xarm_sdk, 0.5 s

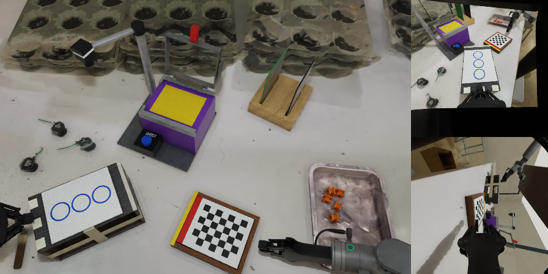R 249 -110 58, 22 93 -30, 13 28 95, 14. L 303 376 134, 32 -72 -62, -91 -41 -1, 0. Camera 125 21 752, 51 -1 -86, -3 -100 0
right.set_servo_cartesian([249.0, -110.3, 58.4, 107.7, -3.2, 165.6])
right.set_gripper_position(159)
left.set_servo_cartesian([303.5, 376.2, 133.8, -179.3, -52.0, -66.6])
left.set_gripper_position(0)

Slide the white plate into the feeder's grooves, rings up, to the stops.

right.set_servo_cartesian([249.0, -110.5, 58.4, 107.6, -3.2, 165.6])
right.set_gripper_position(164)
left.set_servo_cartesian([302.4, 373.0, 118.8, -179.8, -52.1, -66.7])
